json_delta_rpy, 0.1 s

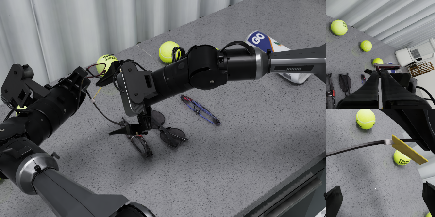R 372 99 175, 63 51 -58, 76 -29 58, 100. L 398 140 241, 54 -81 -22, -32 -44 84, 2. Camera -174 404 724, 58 -47 -67, -63 -78 0

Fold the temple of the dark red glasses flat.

{"right": {"position": {"x": -1.4, "y": -0.5, "z": 0.6}}, "left": {"grip": 0.00}}
